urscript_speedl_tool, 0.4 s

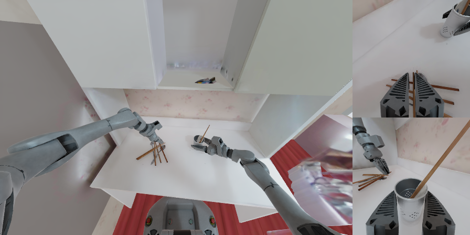R 156 643 491, -68 37 64, 68 -1 73, 101. L -127 661 510, 35 91 24, 57 0 -82, 18. Base. Camera 699, -1 63 78, 100 1 0

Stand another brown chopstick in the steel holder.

speedl(in_tool([0.000, 0.000, 0.000, 0.00, 0.00, 0.00]), a=5) # right
rq_move(52) # right
speedl(in_tool([-0.002, -0.006, 0.018, 0.01, 0.00, 0.00]), a=5) # left
rq_move(217) # left
set_base([0.000, 0.000, 0.000])
